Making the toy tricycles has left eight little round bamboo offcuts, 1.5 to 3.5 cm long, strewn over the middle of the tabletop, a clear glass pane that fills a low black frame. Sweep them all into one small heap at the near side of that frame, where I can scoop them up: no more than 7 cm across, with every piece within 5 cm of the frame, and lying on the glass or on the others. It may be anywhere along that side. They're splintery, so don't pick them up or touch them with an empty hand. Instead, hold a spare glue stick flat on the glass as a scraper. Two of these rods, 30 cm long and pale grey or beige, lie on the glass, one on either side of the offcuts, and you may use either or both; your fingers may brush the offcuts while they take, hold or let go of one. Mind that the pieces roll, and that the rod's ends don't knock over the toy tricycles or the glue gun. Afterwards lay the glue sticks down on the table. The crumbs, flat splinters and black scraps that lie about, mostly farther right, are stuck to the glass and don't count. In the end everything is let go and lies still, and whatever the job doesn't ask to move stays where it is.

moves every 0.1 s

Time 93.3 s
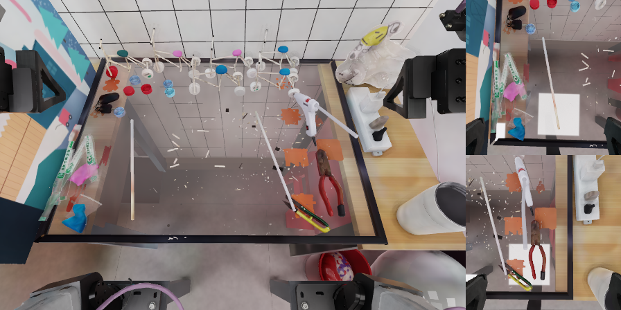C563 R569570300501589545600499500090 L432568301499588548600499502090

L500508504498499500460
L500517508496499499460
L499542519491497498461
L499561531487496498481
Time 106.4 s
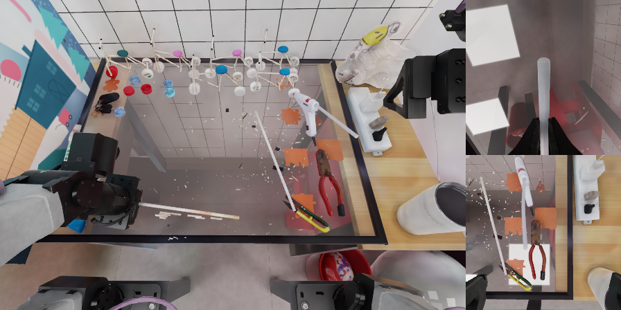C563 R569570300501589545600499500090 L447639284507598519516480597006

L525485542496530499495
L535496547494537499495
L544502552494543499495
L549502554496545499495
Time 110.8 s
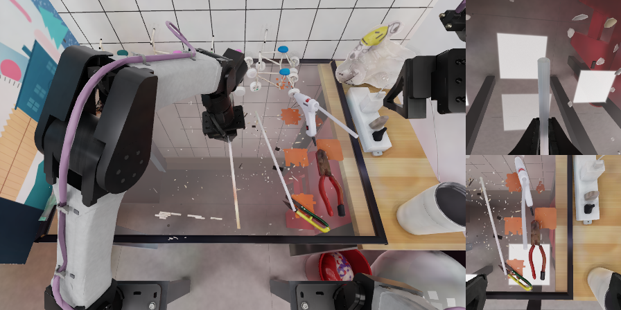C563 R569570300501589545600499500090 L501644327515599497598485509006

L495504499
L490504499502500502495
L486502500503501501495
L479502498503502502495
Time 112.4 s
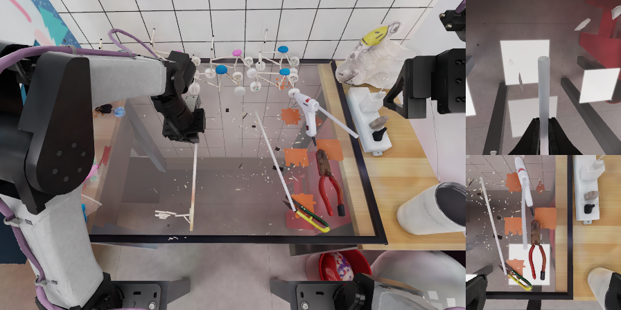C563 R569570300501589545600499500090 L477645327519598501598481501006

L462503495502505505495
L462503495502504505495
L463503495501504505495
L463502494501505505495
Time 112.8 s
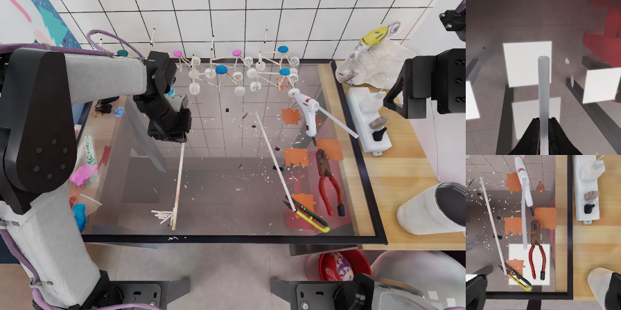C563 R569570300501589545600499500090 L469645327520598502598480498006

L464502494501505505495
L465503493501505505495
L467503492501505505495
L473503492501504504495
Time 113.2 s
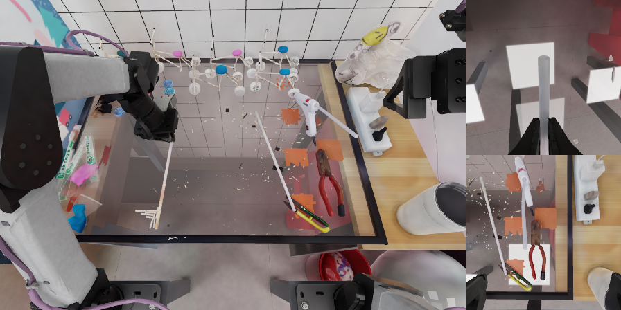C563 R569570300501589545600499500090 L461645328520598503598480495006

L478503492500503504495
L482493493499500505495
L484482493498497505495
L480476492498489505495
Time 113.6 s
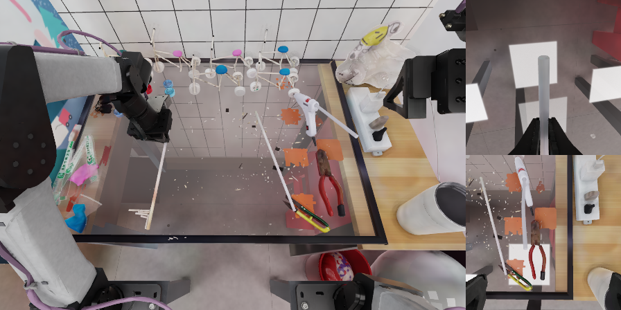C563 R569570300501589545600499500090 L457644327518598502598482495006

L477470493498482504495
L472473492499471503495
L469480489500464503495
L468488482500458503495
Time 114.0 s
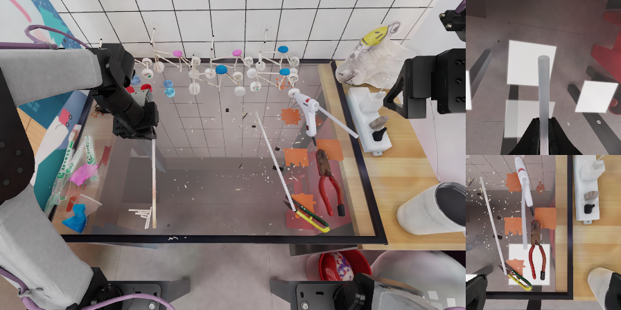C563 R569570300501589545600499500090 L449639325516599505596484521006

L468494475499455503495
L470495473500453503495
L472494474501452504495
L475493471502451504495
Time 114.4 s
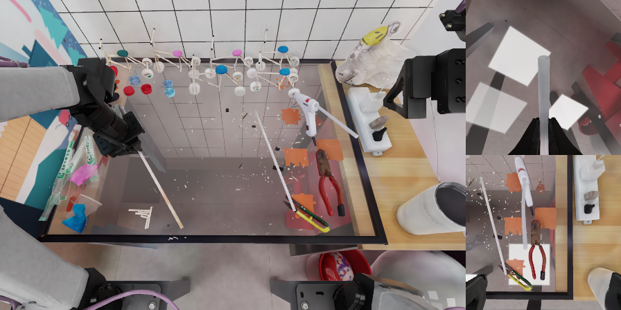C563 R569570300501589545600499500090 L441639316512599506579487560006

L478494468502451504495
L482495463501451504495
L485496461501450504495
L489497459501451504495
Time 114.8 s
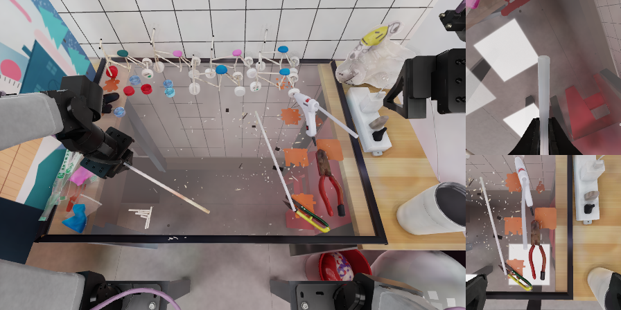C563 R569570300501589545600499500090 L438638304506599509545489589006

L493498457500451504495
L495503466500460504495
L496509475500469505495
L496515485500480505495
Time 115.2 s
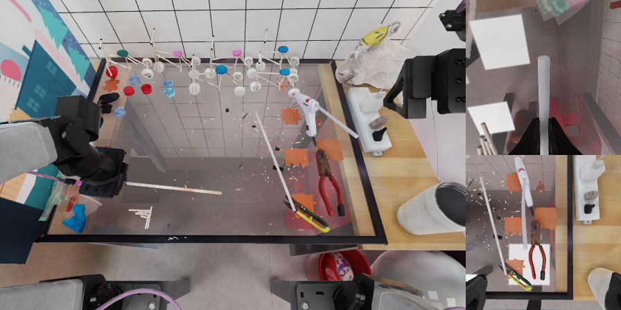C563 R569570300501589545600499500090 L437639294500600509510491599006

L496518492501488506495
L495512497502493505495
L495508498501496505495
L495505496500497504495
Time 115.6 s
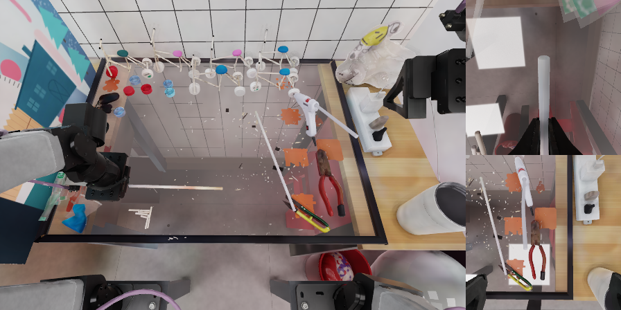C563 R569570300501589545600499500090 L436642294498599511504489599006

L496504494499498504495
L497505493498498503495
L497505492498498503495
L497504493498499503495
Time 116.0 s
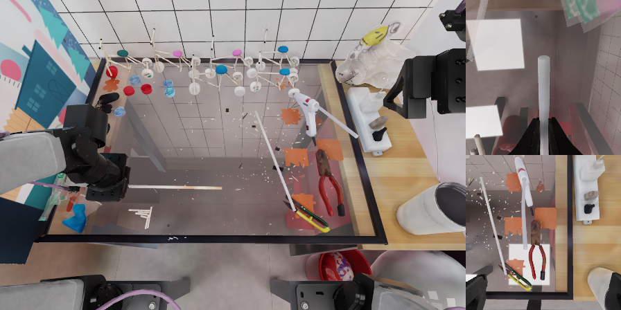C563 R569570300501589545600499500090 L436642293496599511502489599006

L498502495
L499500498
hold
hold
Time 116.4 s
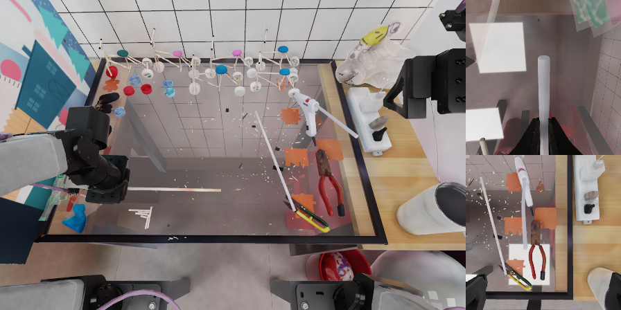C563 R569570300501589545600499500090 L435643292494599510502491600006

hold
L500502500
L500504500
L500506500
L500506501
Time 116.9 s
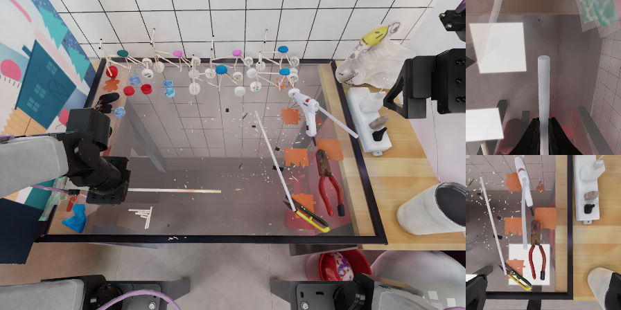C563 R569570300501589545600499500090 L435644292494599510502491600006

L500506501
L500506501
L500505499
L499504497500500501495
